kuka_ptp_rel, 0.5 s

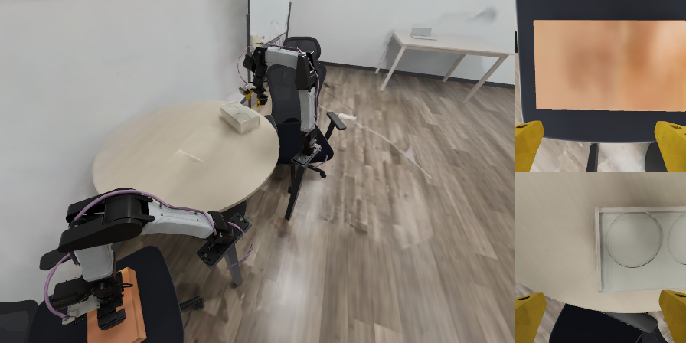R joints -2 106 104 -80 -13 -80, 374 -288 186, 14 21 -97, 97 -20 10, 93. L joints 65 129 61 -1 -3 -7, 167 693 -107, 10 35 -93, 96 -29 0, 93. Camera -254 450 660, 42 -53 -74, -77 -64 2

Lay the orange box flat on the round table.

R: GRIP(94.1)
L: PTP_REL {A1 -0.12, A2 9.01, A3 12.35, A4 -2.09, A5 -0.39, A6 -0.09}
L: GRIP(94.0)
